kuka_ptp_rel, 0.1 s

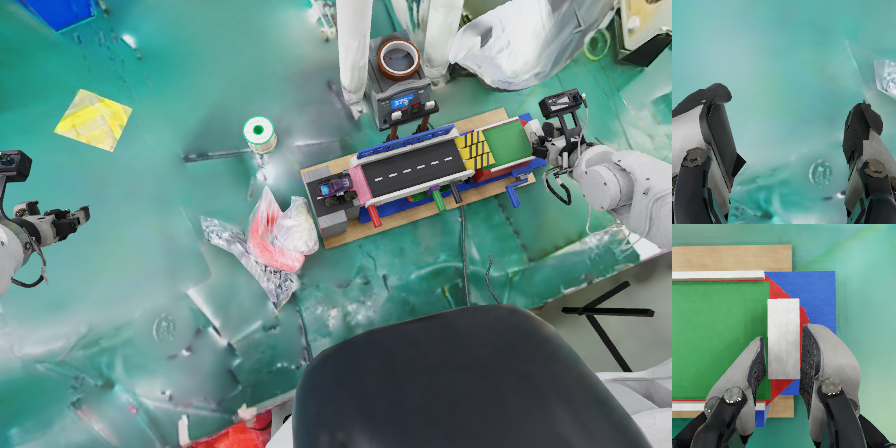R joints 32 -15 -66 -89 10 4 2, 479 -494 111, 70 4 -71, 6 -100 1, 22. L joints -57 -18 62 -98 -15 5 -43, 488 421 283, 49 -9 -87, -17 -99 1, 66. Camera 193 25 1044, 21 -5 -98, -25 -97 0

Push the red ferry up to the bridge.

R: PTP_REL {A1 0.06, A2 -0.03, A3 0.05, A4 -0.15, A5 0.02, A6 0.07, A7 0.08}
R: GRIP(20.9)
L: GRIP(65.9)
